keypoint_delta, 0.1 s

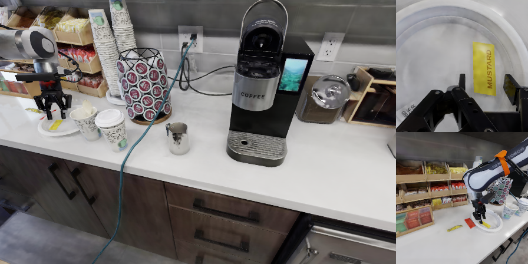R -605 451 696, 4 89 -46, -99 0 -10, 52. Camera 478, 0 61 79, 100 0 0

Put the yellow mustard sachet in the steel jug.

R502510505497502504506502504
